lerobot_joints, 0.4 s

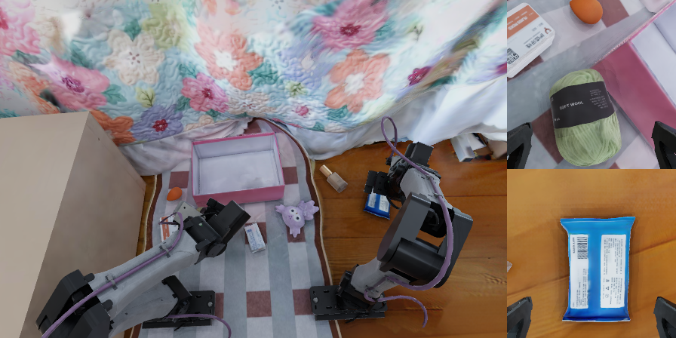R joints -31 92 54 -33 -3 -10, 298 -396 80, 32 -12 -94, -35 -94 0, 90. L joints -47 64 34 -45 -38 -102, 212 155 119, 59 27 -76, 74 -55 37, 90. Camera -80 8 890, 51 0 -86, -4 -100 -2
{"right_j1.pos": -30.9, "right_j2.pos": 91.6, "right_j3.pos": 54.3, "right_j4.pos": -32.7, "right_j5.pos": -3.3, "right_j6.pos": -9.6, "right_grip.pos": 100, "left_j1.pos": -47.1, "left_j2.pos": 64.3, "left_j3.pos": 33.9, "left_j4.pos": -44.7, "left_j5.pos": -37.9, "left_j6.pos": -101.9, "left_grip.pos": 100}

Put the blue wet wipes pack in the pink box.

{"right_j1.pos": -31.0, "right_j2.pos": 91.6, "right_j3.pos": 54.3, "right_j4.pos": -32.7, "right_j5.pos": -3.5, "right_j6.pos": -9.8, "right_grip.pos": 100, "left_j1.pos": -47.4, "left_j2.pos": 64.8, "left_j3.pos": 33.6, "left_j4.pos": -46.3, "left_j5.pos": -39.8, "left_j6.pos": -102.5, "left_grip.pos": 100}
